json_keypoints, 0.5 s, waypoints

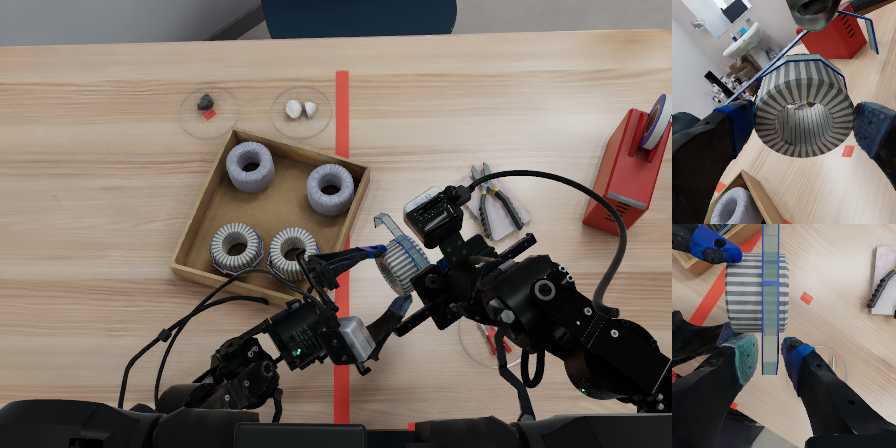R 234 -92 176, 41 28 -87, 58 -81 1, 15. L 245 -51 136, 57 -82 -1, -66 -45 -61, 62. Camera -1 -11 865, 39 3 -92, 2 -100 -3
{"right": {"points": [184.7, -125.9, 280.2, 223.3, -77.8, 175.8, 243.8, -106.4, 176.1]}, "left": {"points": [177.3, 47.7, 137.5, 218.5, -69.4, 111.6, 272.3, -32.9, 161.1]}}

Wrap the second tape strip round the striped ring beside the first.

{"right": {"points": [179.7, -129.2, 297.2, 210.2, -67.4, 194.7, 245.7, -113.6, 193.9]}, "left": {"points": [177.2, 47.7, 137.6, 223.4, -65.8, 116.1, 267.1, -36.3, 156.3]}}
